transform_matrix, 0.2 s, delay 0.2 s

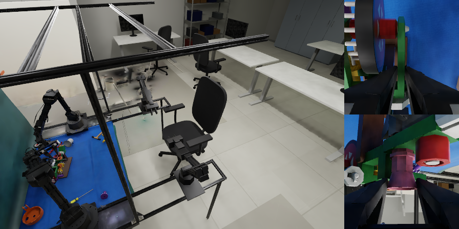R 122 -34 148, -34 66 -67, -88 -48 -3, 29. L 169 73 136, 0 -1 -100, 98 -20 0, 7. Camera -346 1033 1182, -32 -70 -63, -91 42 0
right matrix: 0.341 -0.876 -0.341 0.122 -0.574 -0.481 0.663 -0.034 -0.745 -0.030 -0.666 0.148; gripper: 0.029
left matrix: 0.204 0.979 0.001 0.169 0.979 -0.204 -0.008 0.073 -0.007 0.003 -1.000 0.136; gripper: 0.007

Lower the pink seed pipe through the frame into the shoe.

right matrix: 0.335 -0.876 -0.346 0.123 -0.580 -0.481 0.658 -0.034 -0.743 -0.020 -0.669 0.144; gripper: 0.000
left matrix: 0.205 0.979 0.002 0.169 0.979 -0.205 -0.009 0.073 -0.008 0.004 -1.000 0.136; gripper: 0.000
